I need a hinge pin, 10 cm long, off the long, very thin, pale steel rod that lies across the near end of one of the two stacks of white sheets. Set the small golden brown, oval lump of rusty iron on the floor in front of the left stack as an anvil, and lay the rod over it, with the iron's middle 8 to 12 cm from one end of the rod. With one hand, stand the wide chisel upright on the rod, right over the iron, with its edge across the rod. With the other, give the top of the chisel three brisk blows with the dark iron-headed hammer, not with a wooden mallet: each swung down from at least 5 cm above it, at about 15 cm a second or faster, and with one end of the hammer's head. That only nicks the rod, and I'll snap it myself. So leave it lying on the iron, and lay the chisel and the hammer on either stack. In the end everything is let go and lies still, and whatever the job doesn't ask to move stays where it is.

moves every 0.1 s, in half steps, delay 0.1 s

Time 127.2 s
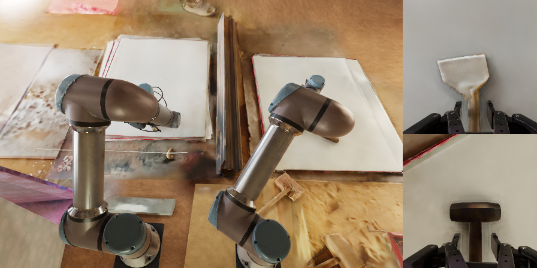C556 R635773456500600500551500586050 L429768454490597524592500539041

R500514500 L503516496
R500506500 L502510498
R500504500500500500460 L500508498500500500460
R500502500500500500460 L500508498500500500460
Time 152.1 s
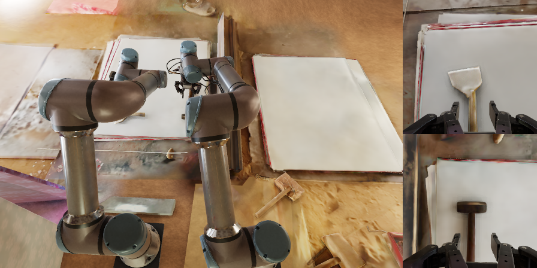C556 R482741473496600499400496503050 L399742467473596502510501600049

done
